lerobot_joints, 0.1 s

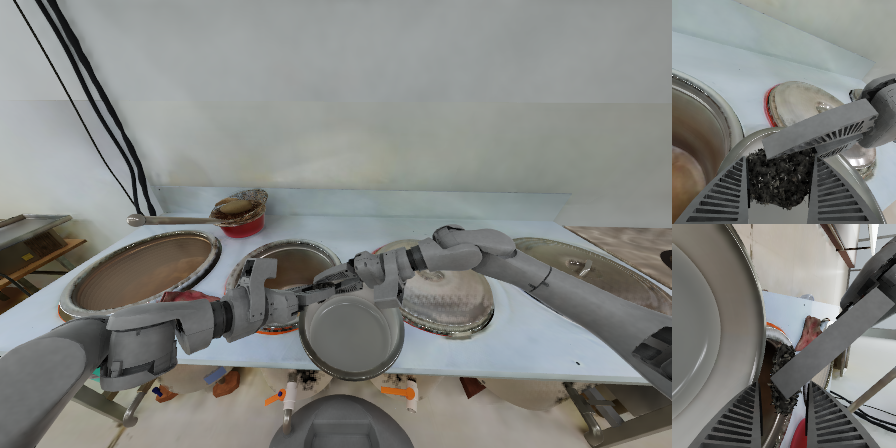R joints -27 -60 -33 -120 -28 43 35, 396 58 176, 11 86 -50, -5 50 86, 47. L joints 84 34 -26 -157 -93 61 21, 379 68 178, 62 -61 -50, -44 -79 43, 66. Base. Camera 48 24 605, 84 0 -55, 1 -100 0
{"right_j1.pos": -27.3, "right_j2.pos": -59.8, "right_j3.pos": -33.4, "right_j4.pos": -120.2, "right_j5.pos": -28.0, "right_j6.pos": 43.5, "right_j7.pos": 35.2, "right_grip.pos": 39, "left_j1.pos": 84.0, "left_j2.pos": 33.7, "left_j3.pos": -25.7, "left_j4.pos": -156.8, "left_j5.pos": -92.6, "left_j6.pos": 61.5, "left_j7.pos": 21.3, "left_grip.pos": 55, "forward.pos": 0.0, "left.pos": 0.0, "turn_left.pos": 0.0}

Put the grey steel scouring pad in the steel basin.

{"right_j1.pos": -27.3, "right_j2.pos": -59.3, "right_j3.pos": -33.6, "right_j4.pos": -120.4, "right_j5.pos": -28.5, "right_j6.pos": 43.1, "right_j7.pos": 35.4, "right_grip.pos": 2, "left_j1.pos": 84.0, "left_j2.pos": 33.7, "left_j3.pos": -25.7, "left_j4.pos": -156.8, "left_j5.pos": -92.6, "left_j6.pos": 61.5, "left_j7.pos": 21.4, "left_grip.pos": 22, "forward.pos": 0.0, "left.pos": 0.1, "turn_left.pos": 0.0}
